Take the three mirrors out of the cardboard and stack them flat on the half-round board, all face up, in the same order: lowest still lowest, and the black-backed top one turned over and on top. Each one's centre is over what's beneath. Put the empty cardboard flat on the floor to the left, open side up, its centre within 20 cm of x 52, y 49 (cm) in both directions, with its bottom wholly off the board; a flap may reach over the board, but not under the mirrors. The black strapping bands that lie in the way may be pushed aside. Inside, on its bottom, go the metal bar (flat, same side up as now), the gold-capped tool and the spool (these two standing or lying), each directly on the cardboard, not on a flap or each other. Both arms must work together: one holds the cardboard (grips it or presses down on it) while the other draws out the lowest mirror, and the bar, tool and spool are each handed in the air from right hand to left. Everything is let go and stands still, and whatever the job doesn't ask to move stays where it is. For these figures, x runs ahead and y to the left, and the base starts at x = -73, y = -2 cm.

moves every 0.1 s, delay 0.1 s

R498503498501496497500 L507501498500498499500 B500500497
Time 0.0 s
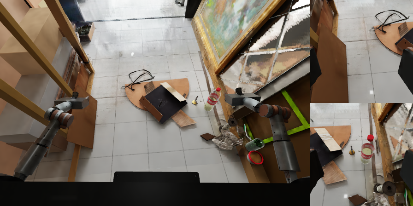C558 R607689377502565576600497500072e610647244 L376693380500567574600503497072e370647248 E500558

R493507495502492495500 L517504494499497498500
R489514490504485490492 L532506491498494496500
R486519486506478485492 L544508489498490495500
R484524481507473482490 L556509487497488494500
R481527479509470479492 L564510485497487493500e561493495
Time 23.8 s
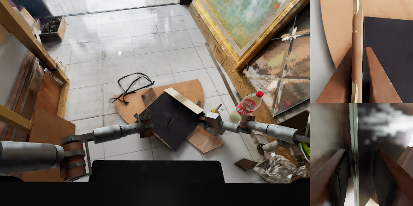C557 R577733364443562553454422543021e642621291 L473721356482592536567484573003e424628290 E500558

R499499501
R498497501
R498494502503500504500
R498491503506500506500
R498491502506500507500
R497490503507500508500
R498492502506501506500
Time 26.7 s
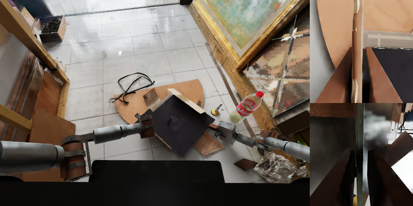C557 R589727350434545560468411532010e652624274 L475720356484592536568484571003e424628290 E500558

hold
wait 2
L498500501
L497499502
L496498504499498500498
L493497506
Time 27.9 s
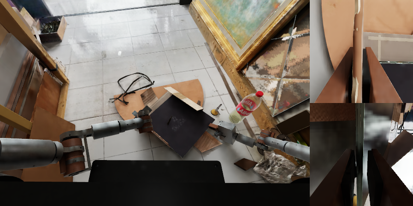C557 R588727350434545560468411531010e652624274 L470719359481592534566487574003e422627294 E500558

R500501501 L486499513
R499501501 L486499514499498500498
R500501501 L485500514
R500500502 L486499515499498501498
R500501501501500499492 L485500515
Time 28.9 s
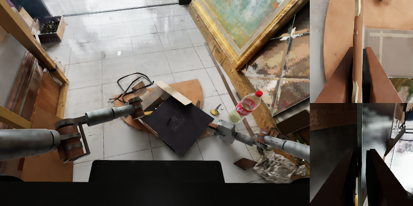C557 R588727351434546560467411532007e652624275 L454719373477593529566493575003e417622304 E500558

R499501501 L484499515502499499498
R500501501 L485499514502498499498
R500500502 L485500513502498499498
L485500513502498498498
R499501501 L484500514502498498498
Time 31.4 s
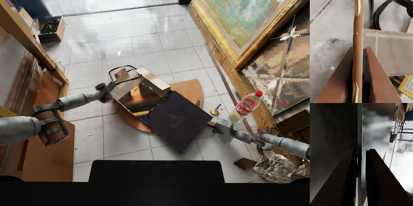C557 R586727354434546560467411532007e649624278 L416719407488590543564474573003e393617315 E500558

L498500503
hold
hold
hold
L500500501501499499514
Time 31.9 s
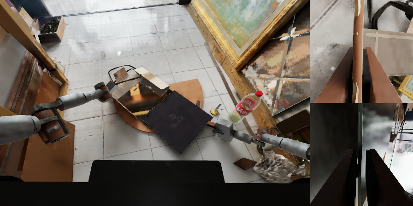C557 R586727354434546560466411531007e649624278 L415719408488589543564474573003e393616315 E500558

L500501500501499499505
L501504498500502501510
L504506497500501500514
L512504489501500500512
L520503482501500501508
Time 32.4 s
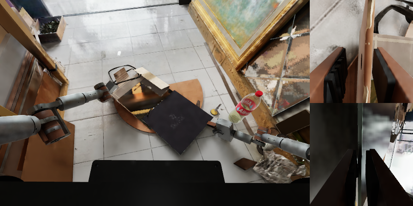C557 R587727354434546560466411531007e649624278 L415719409487589544561472574025e393617314 E500558

L530504471502501501500
L539502464504501501500
L542503459503501502500
L544502459503501502500
L545502460504501501500
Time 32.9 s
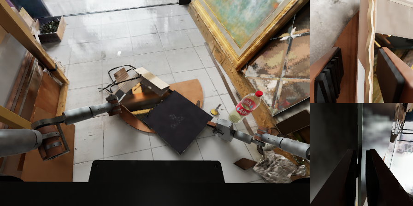C557 R587727354434546560466411531007e649624278 L433719392484586549561469573030e395626304 E500558

L544502460504501501500
L541501462503500501500
L540501463503500501500
L530501474502501501482
L521501484501501500482
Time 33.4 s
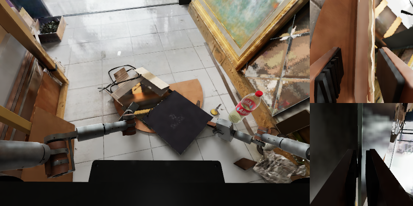C557 R587727354434546560466411531007e649624278 L455719372483582555562466571024e406632293 E500558

L510501493500500500482e509503491
L504501498500501500487e506502493
L500500501
L498499502
L493498506
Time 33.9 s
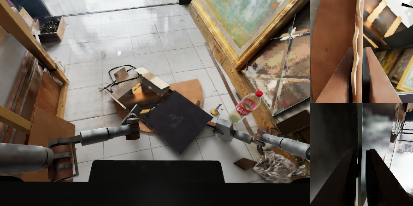C557 R587727354434546560466411531007e649624278 L457720369482581555563467570002e409633289 E500558

L488497509
R499500501 L483498511499501501499
R498501501 L479499512498501501499
R494501504 L477499513499500501499
R491500508 L476500512499500501499
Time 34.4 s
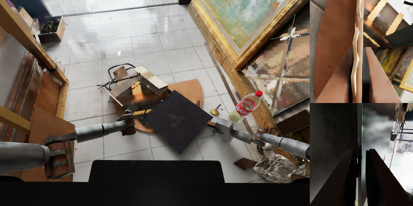C557 R586727355434546560466411531007e649624278 L451719374482583553566470569002e404633292 E500558

R489500510 L475500512498501501499
R488500511 L474499513498501502499
R487499512 L473499514
R487499511 L472500514499500501499
R487500511 L470500513498501502499
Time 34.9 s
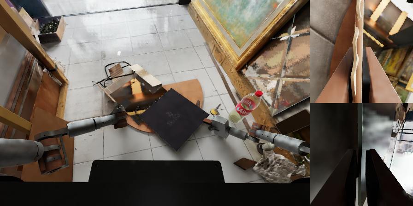C557 R581727360435546560466411531007e644625282 L437719381481584550569475568002e396631295 E500558

R487500511 L470499513499501502499
R488499511 L469499514499501502499
R489500511 L468500514498501502499
R491500508 L467500514498501502499
R493499505 L466499514499501502499
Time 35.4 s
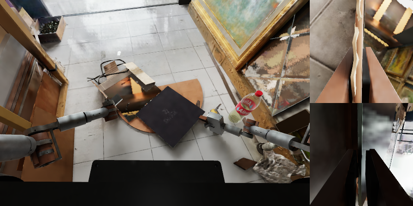C557 R575727366434546560465411531007e639626286 L422719388480586548572480566002e387629300 E500558

R497500502 L467499513499501502499
L466501512498500502499
L466501513498500502499
L466500513499500502499
L466500512499500502499
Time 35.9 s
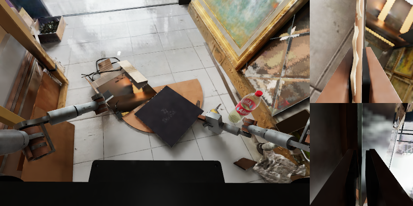C557 R573727366434546560466411531007e638626287 L404719395478586545575486564002e379625304 E500558

L466501512499501502499
L465501512499501502499
L464501511498501502499
L465501511499500502499
L466502511499500502499
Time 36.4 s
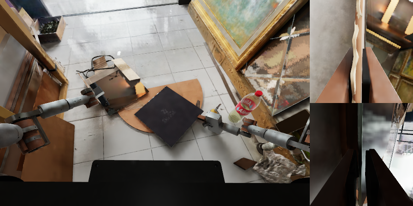C557 R573727366434546560465411530006e637626287 L387719403476587544578491562002e374620309 E500558

L467502510499501502499
L466501510499500502499
R500500501501500500495 L470500510499501502499
R500500500501500500495 L472500510499501502499
R500501500500500500495 L476500506
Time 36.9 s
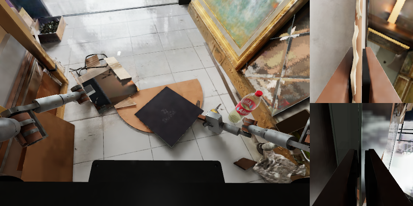C557 R573727367434546560467411531005e637626287 L369721407472587542580496560002e372616313 E500558

L482500504499500501499
L493501496
L505500490
L511501485
L514502481
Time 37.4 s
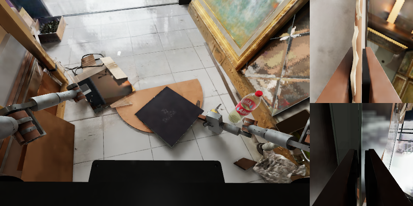C557 R573727367434546560467411531005e637626287 L363720407470586541578498562002e370615313 E500558

L512502485
L508502490
L504501495
L501501498
hold
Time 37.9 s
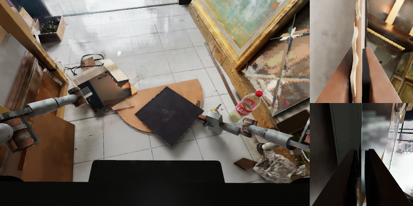C557 R574727367434546560467411531005e637626287 L367720401470587540577497563002e365618308 E500558

hold
hold
hold
hold
hold
hold
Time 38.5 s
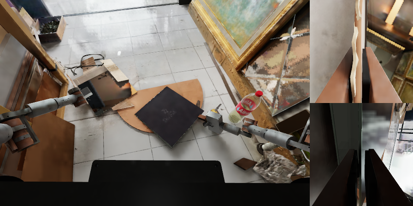C557 R574727367434546560467411531005e637626287 L367720401470587540578498563002e365618308 E500558

hold
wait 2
R500502500499500499495
R500504500
R499506500498500497495
R500509500496500495495
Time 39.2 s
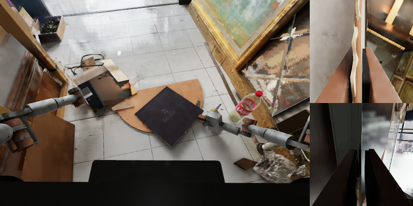C557 R573728367435547560466412532005e637626287 L367720401470587540578498562002e365618308 E500558

R499507501496500496514
R499507501496500495500
R500506500494500495496
R500505500494501495493
R500504499496501497500
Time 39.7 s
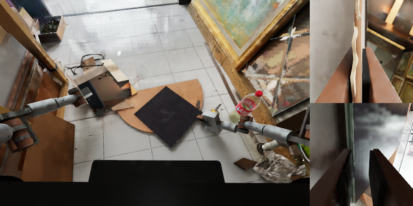C557 R572731367440558555457418539013e638623291 L367720401470587540578498562003e365618308 E500558

R501501499497500499500
R508494494
R513487489
R514489490
R511492491
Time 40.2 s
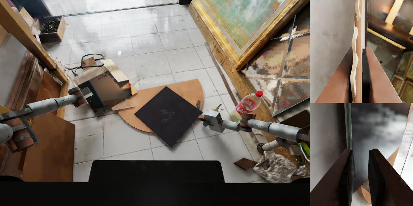C557 R575728365441560554455420540012e645619292 L367720401470587540579498562003e365618308 E500558

R506497495
R502500498
hold
hold
hold
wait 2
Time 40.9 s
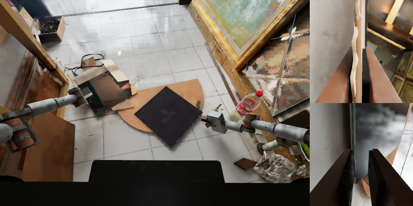C557 R577726363441561553455421540012e649618290 L367720401470587540578498562002e365618308 E500558

hold
R501496499 L502499501
R501490498 L504498502501501499499
R495486489496503497500 L508495503502500498499
R489484480491507494500 L510493504502499498499
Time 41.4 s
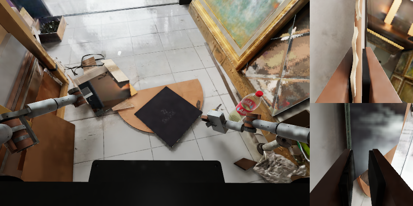C557 R577724362443562553454422543012e651616291 L367720401471586541578497562002e365618307 E500558

R474489467484511492495 L514495505502500498499
R466495460479514489495 L516496505502499497499
R456496456478514488492 L517497505503498497499
R454498456478515488494 L518498505503498497499
R451500456479515489500 L518499504502498496499
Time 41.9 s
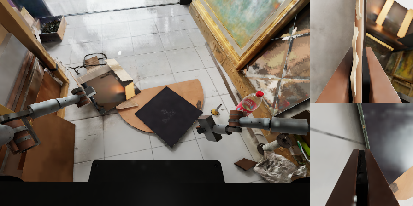C557 R564721342472588537457454578000e645611301 L375718402474586544578492562002e366619307 E500558

R449501457480514489500 L517498504502498497499
R450502459481513490500 L512499503502499498499
R452503459481513491500 L509500502
R465502471487509494500 L504500501
R478501482492506496500e468509492
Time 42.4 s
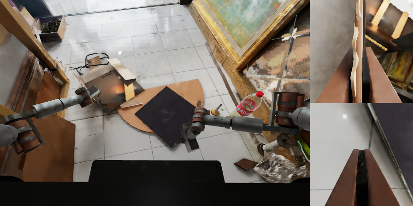C557 R540723319497600505475494597000e615620305 L382718403476586546576487563002e369620307 E500558

R489501491496503498500e484506494
R495500497
hold
hold
hold
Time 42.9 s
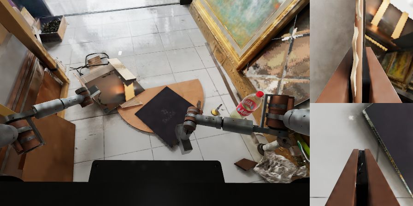C557 R535722316499600500479499598000e607622303 L382718404476586546576487563002e369620307 E500558

L506500501 B501506501
L511500502 B501510501
L514500502 B500515502
L514500502 B500518502
L514500502 B500519503
L514500501 B501519502
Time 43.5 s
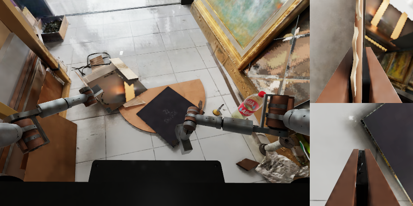C558 R536725315499600500479499598000e608624302 L388720403476586546576487564002e374622307 E500558

L514500501 B501519503
L514501502 B501518503
L514501502501501499499 B501518503
L514500501 B501518502
L514500501 B500519502
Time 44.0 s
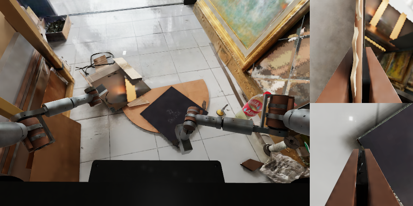C558 R534724315499600500479499598000e607623302 L395719404477586546576486563002e378621309 E500558

L508500501 B500514502
L502500501 B500509501
hold
hold
hold
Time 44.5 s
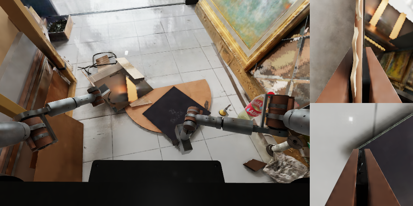C558 R537725314499600500480499598000e610625300 L402720405479586547577485562002e384623309 E500558

hold
R500502501
R501502501
R502502500
R501502500
R501503501
R501503501
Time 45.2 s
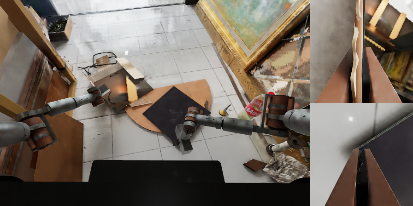C558 R538726314499600500480499598000e610625300 L402720405479586547577485562002e384623309 E500558

R501502500
R501502500
R501502501
R501502501
R501502500
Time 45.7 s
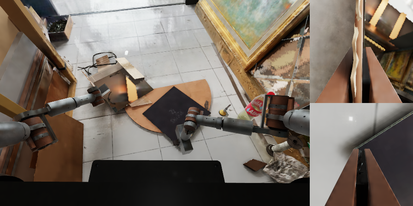C558 R539727314499600500480499598000e610625300 L402720405479586547577485562002e384623309 E500558

R501503500
R500503500
R500502500
R500502500
R500503500
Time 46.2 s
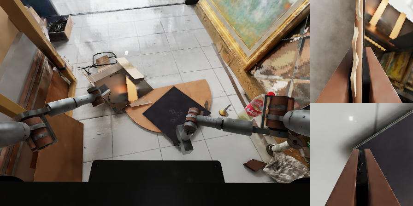C558 R539728314499600500480500598000e610625299 L402720405479586547577485562002e384623309 E500558

R500503499
R500503499
R500502500
R500501500
R499502500
